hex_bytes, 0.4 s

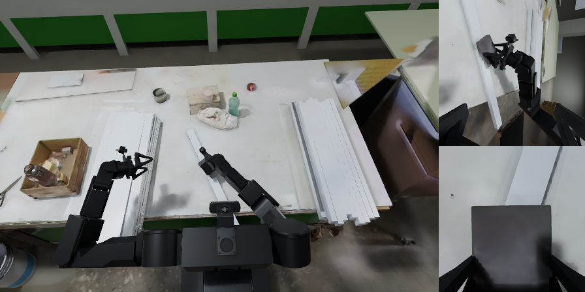R -79 1217 660, -30 90 33, 74 0 67, 63. L -338 962 533, 79 45 42, 47 -88 6, 89. Camera 1273, -1 84 55, 100 2 0

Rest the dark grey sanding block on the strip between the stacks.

7AD7BA8E87F77F7803C938008008008008008001A0
